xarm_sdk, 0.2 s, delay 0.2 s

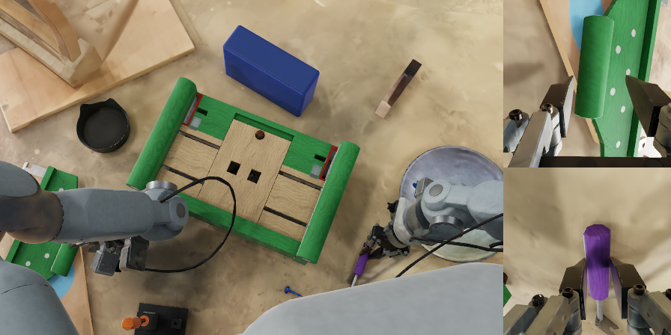R 183 -228 18, -15 37 -92, -56 -80 -23, 21. L 315 393 89, 2 70 -71, 27 68 68, 45. Camera 109 56 1221, 26 -5 -96, -20 -98 0
right.set_servo_cartesian([182.7, -227.9, 18.4, -165.8, 18.9, -30.3])
right.set_gripper_position(175)
left.set_servo_cartesian([315.4, 392.6, 89.0, 136.4, -9.8, 167.9])
left.set_gripper_position(379)

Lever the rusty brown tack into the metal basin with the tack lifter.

right.set_servo_cartesian([182.7, -227.8, 43.4, -165.8, 18.9, -30.3])
right.set_gripper_position(63)
left.set_servo_cartesian([361.8, 353.4, 140.0, 152.5, -11.1, 193.2])
left.set_gripper_position(383)
